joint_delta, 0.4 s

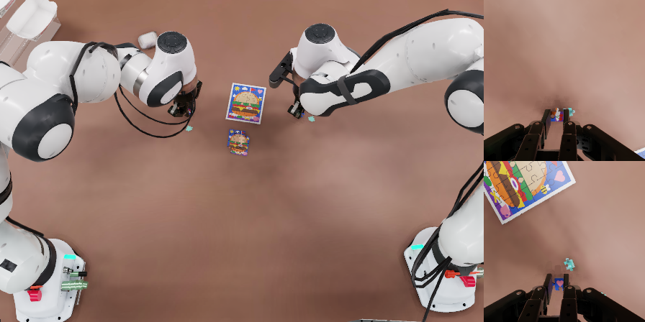R joints 13 28 24 -123 -11 145 -9, 429 -178 31, -7 5 -100, 81 -58 -9, 19. L joints -37 29 -4 -120 2 149 -95, 449 156 26, 0 1 -100, 80 -60 0, 17. Camera -187 17 1302, 34 -1 -94, -3 -100 0

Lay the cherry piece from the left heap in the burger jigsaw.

R617463425453558561919499 L542492439494551487742499
